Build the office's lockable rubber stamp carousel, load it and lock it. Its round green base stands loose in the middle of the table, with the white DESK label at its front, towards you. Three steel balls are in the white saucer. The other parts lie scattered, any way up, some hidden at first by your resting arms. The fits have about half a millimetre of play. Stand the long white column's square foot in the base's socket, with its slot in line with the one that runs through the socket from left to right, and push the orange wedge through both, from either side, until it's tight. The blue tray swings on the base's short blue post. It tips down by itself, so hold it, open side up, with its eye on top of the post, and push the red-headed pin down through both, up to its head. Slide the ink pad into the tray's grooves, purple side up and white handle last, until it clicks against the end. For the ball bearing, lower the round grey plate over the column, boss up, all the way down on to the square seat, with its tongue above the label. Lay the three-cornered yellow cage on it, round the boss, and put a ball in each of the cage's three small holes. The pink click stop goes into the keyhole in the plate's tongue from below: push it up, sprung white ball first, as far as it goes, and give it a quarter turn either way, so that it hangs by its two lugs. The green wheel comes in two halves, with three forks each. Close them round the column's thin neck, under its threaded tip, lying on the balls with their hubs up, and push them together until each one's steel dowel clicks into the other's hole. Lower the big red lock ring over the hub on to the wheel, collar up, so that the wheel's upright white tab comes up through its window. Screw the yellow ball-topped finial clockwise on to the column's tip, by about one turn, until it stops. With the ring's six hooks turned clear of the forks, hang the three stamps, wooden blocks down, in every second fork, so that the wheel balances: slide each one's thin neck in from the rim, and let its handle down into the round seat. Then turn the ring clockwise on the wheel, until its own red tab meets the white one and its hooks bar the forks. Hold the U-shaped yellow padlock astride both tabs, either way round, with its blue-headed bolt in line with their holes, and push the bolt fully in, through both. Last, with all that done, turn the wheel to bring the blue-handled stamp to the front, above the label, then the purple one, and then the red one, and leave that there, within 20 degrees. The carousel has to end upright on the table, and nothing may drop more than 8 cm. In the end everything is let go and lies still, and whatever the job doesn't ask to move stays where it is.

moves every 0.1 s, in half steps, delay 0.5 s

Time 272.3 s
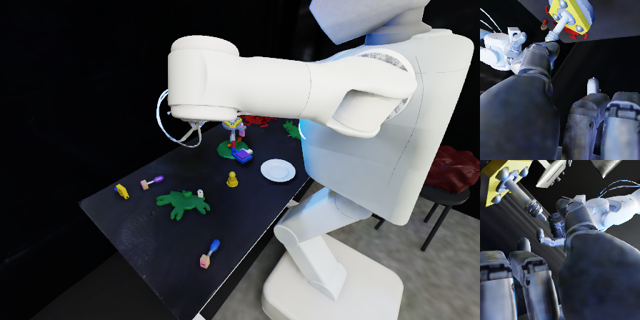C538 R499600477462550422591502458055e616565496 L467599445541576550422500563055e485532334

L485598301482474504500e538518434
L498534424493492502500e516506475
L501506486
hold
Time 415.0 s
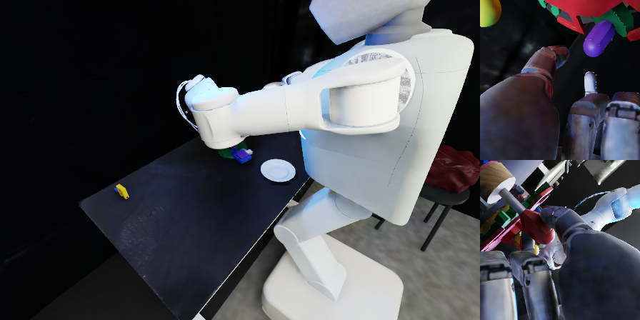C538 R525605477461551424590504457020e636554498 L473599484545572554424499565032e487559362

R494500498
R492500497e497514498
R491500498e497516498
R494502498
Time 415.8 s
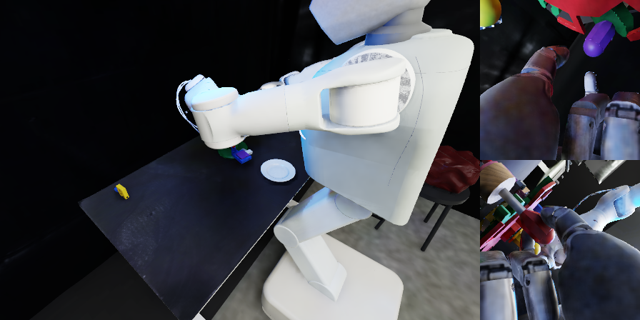C538 R521604477460551424590505457020e634556498 L473599484545572554424499565033e487559362

hold
R497500500500498497490
R494500501
R493500500
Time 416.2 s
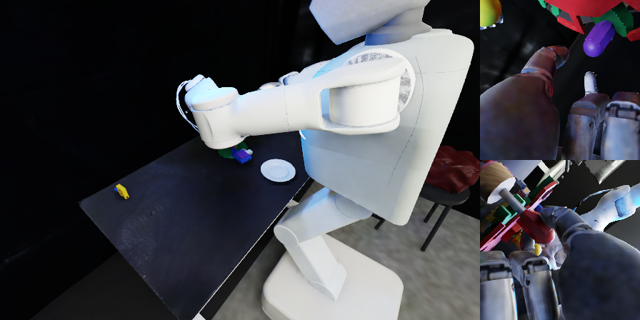C538 R521605476461551423590505457020e633557498 L473599484545572554424499565033e487559362

R492500497
R492500497
R491500498
R493498500
R494498498
R494500498
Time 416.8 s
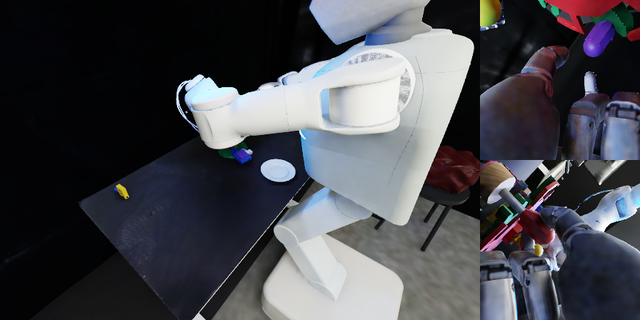C538 R520605476462551423590504457020e632557498 L473599484545572554424499565033e487559362

R491500498
R491498498e497514498
R491498498e498514496
R494502498
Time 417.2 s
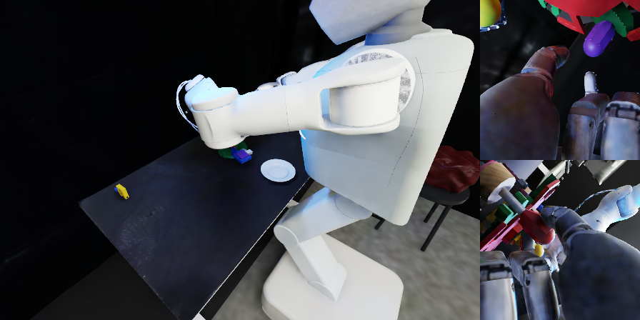C538 R518605476462551423590504458020e631557498 L473599484545572554424499565033e487559362

R494500498
R494500498
R494500498
R494500498
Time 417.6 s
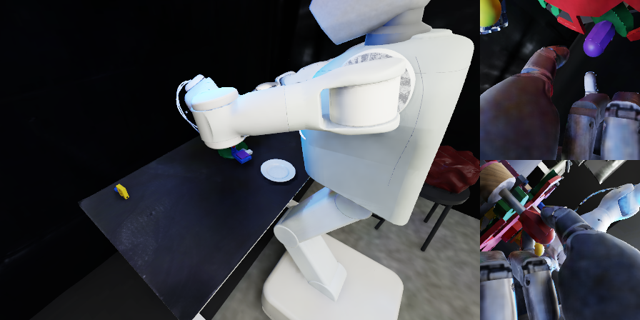C538 R516605475462551423590504457020e630559498 L473599484545572554424499565033e487559362

R494502498
R492502497
R494500498
R497502500
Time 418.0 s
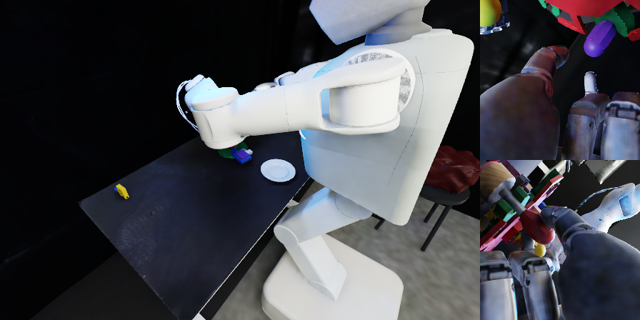C538 R515605475462551423590504457020e629560498 L473599484545572554424499565033e487559362

R497504500
R498506499
R500508500e501514496
R500506500e501514496
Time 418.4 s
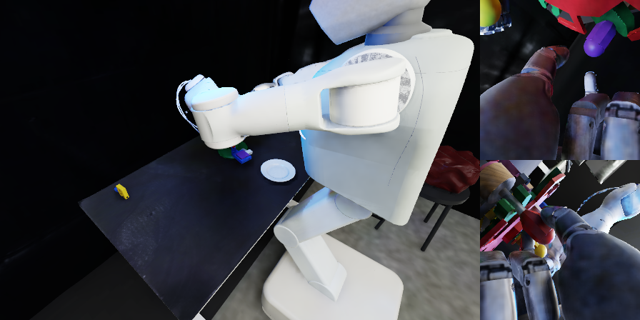C538 R514605474462551423590504458020e628560498 L473599484545572554424499565033e487559362

R500506500
R500506500
R501506498
hold
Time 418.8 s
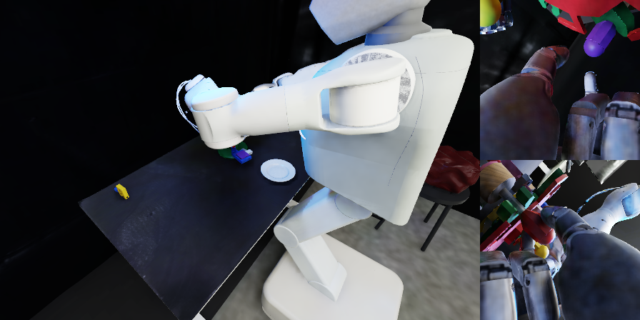C538 R514606475462551423590504457020e628561498 L473599484545572554424499565033e487559362

hold
hold
hold
R500500500500500500519
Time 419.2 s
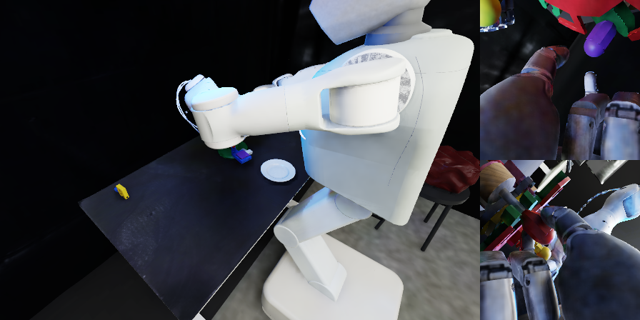C538 R514607475462551423590503457020e628562497 L473599484545572554424499565033e487559362

R500500500500500500519
R500500500500500500515
hold
hold
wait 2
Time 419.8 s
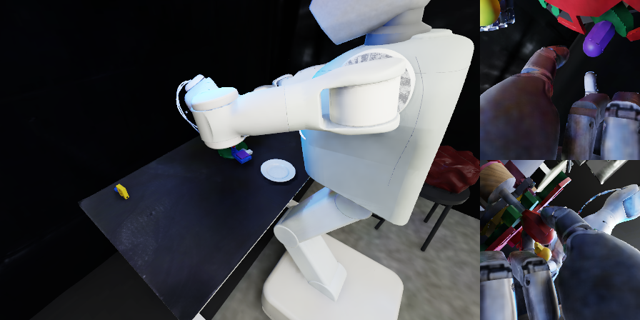C538 R514608475462551423590504457026e628562497 L473599484545572554424499565033e487559362

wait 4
R499478502
R499456502
R496442499502496501500
R494436495506494502500
R489418487514488508500
R486406482519482511500
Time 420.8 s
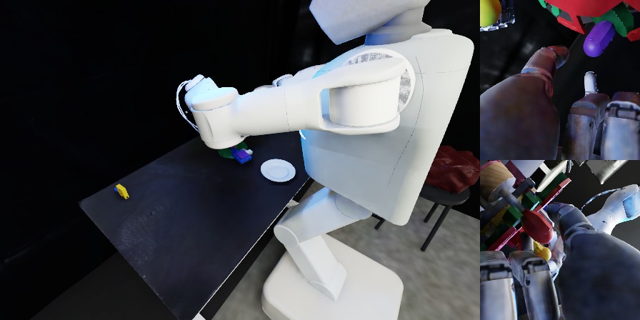C538 R514607474462551423590503457033e628562497 L473599484545572554424499565033e487559362

R483402480521480513506
R484402478522480511506
R485404477520480510506
R485404477519480511500
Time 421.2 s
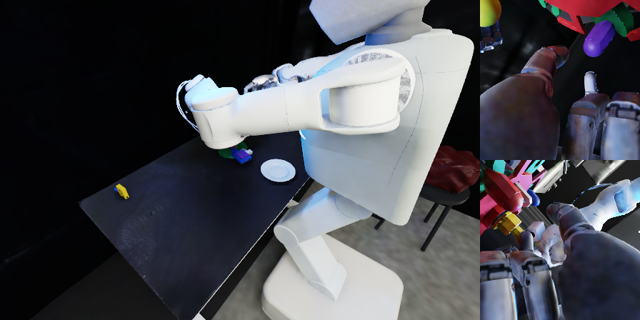C538 R513594473464554424592507461033e629557498 L473599484545572554424499565033e487559362

R491444488511490508500
R497486498
hold
hold
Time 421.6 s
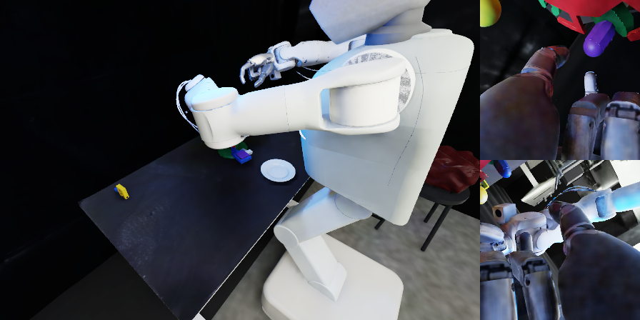C538 R509574469470562428595519477038e625551500 L473599484545572554424499565033e487559362

hold
R497504500506500502500e497496500
R490514500518498509500e494488501
R484526498533494519500e490478500
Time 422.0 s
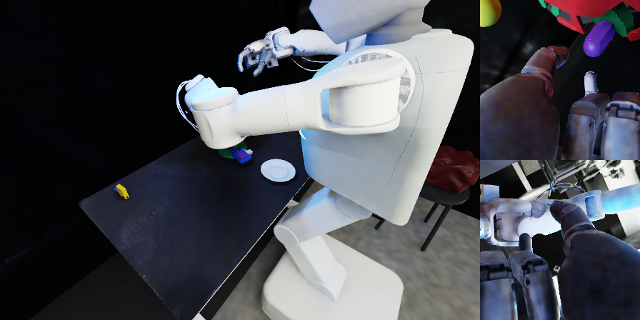C538 R508564467472566430596525485040e622547500 L473599484545572554424499565033e487559362

R485536497545488526500e487470501
R490540497553482529500e487464501
R500542497555474530500e488462499
R510542497553468529500e490462497
R514540498548468525500e492466497
R516532499537474517500e495472496
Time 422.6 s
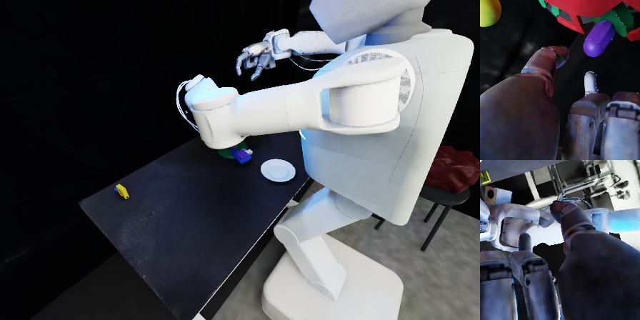C538 R506569467467575443593536493040e621544500 L473599484545572554424499565033e487559362

R513518499523482509500e497482498
R506506499508492503500e498494499
hold
hold
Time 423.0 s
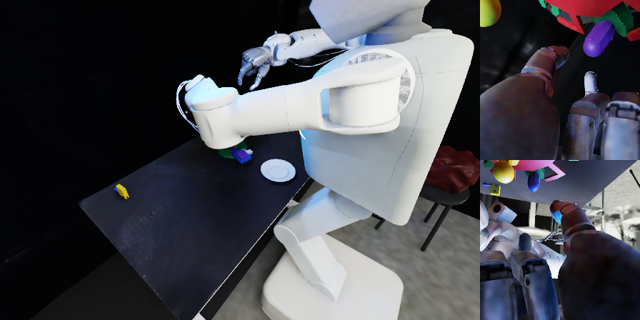C538 R506579467458585468581552529040e619536500 L473599484545572554424499565033e487559362

hold
hold
R497504498506496502500e494494498
R488518489521484508500e472482494
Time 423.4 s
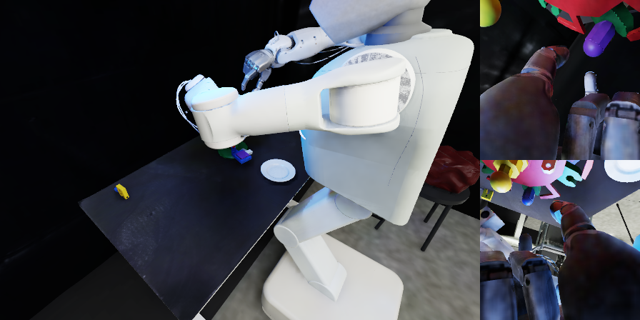C538 R508583468455586475574551544040e618533500 L473599484545572554424499565033e487559362

R483536480541466515500e448466487
R482548477555450516500e429452478
R492552484562440513500e424444469
R504552498563434509500e427440461
R514544515558436505500e436444458
R518530523547448500500e451454462
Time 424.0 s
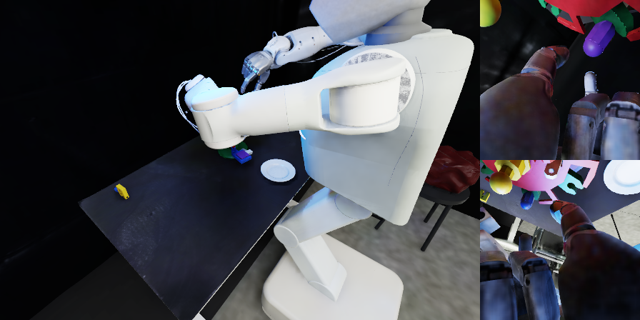C538 R507586466454586481567548557040e613530499 L473599484545572554424499565033e487559362

R511516518530468497500e472472474
R504506508511488498500e488490489
hold
hold
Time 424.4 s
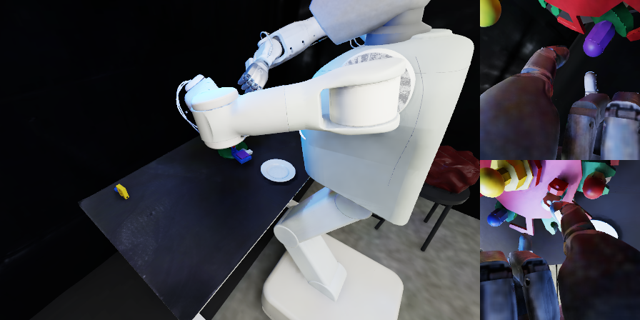C538 R506597465450587498527518594040e599519492 L473599484545572554424499565033e487559362

hold
hold
R498502499
R497506500
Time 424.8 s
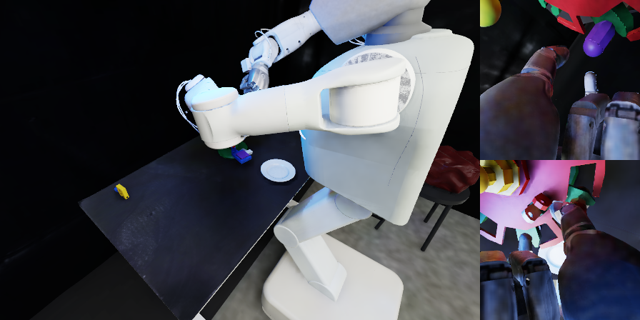C538 R508600469451587504508500600040e593514488 L473599484545572554424499565033e487559362

R497508500
R496506499e481482481
R496506499e479480477
R496504499500498503500
R497506500
R497508500
R496508499e485496489
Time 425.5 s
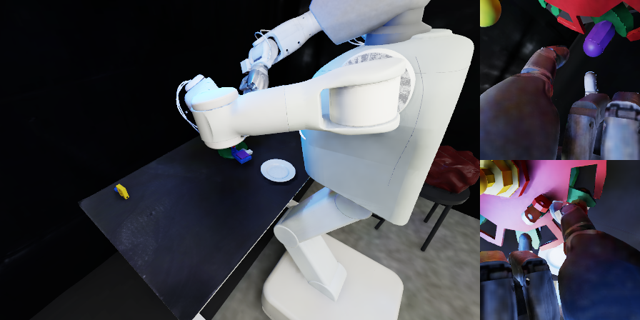C538 R507601469451587504508500600040e592514487 L473599484545572554424499565033e487559362

R496506499e487494488
R496504499
R497506500
R496506499
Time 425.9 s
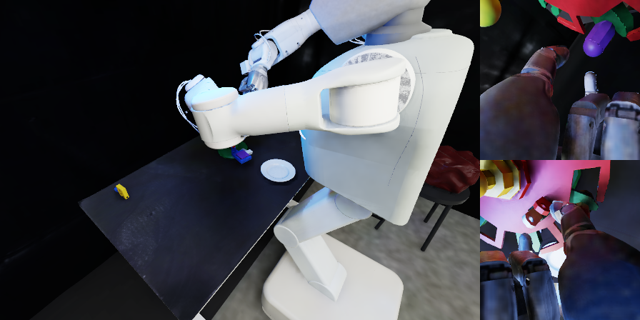C538 R507602469450586504508500600040e590512485 L473599484545572554424499565033e487559362

R494506501
R496506499
R497506500
R497506500
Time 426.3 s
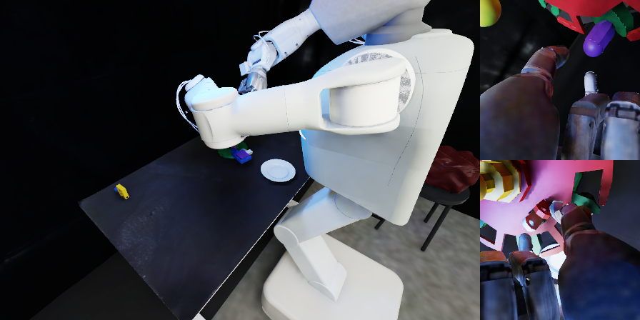C538 R506603469450586504508500600040e588512484 L473599484545572554424499565033e487559362

R496506499
R496506499
R497504500
R499502502500500500490
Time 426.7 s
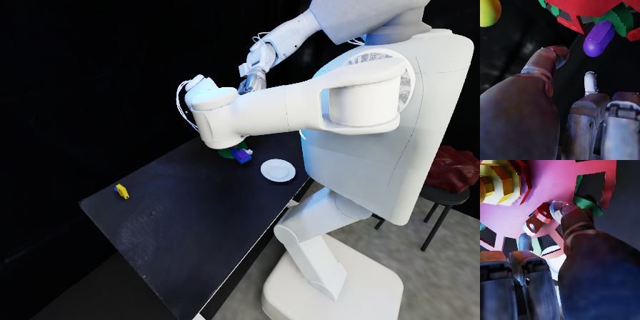C538 R505605469450586504508500600040e587513484 L473599484545572554424499565033e487559362

R500502500500500500490
hold
hold
hold
